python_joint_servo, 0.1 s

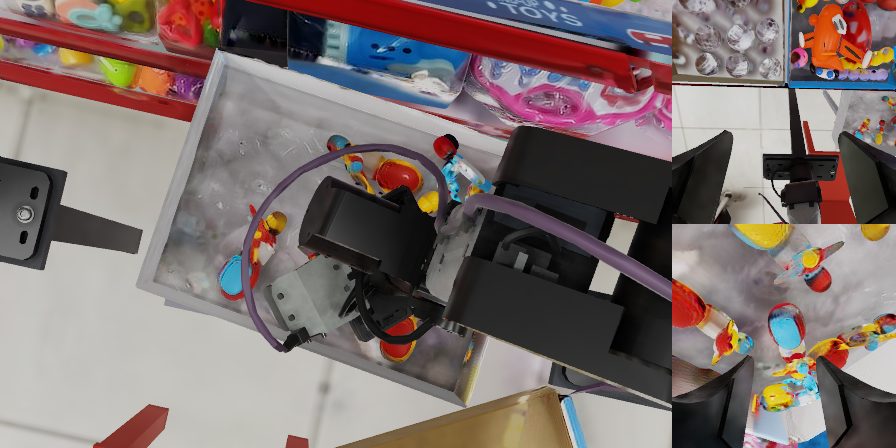R joints 81 121 29 15 -6 -49, 47 -73 92, -6 24 -97, 76 64 11, 52. L joints 12 86 109 -87 5 9, 276 360 538, 45 1 -89, 3 -100 1, 87. Camera -5 5 948, 7 -2 -100, 22 -98 4
right.servo_j([1.414, 2.114, 0.510, 0.266, -0.098, -0.854])
right.gripper.move(0.052)
left.servo_j([0.204, 1.507, 1.907, -1.516, 0.084, 0.161])
left.gripper.move(0.087)

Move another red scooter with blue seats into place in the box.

right.servo_j([1.408, 2.305, 0.567, 0.418, -0.095, -0.861])
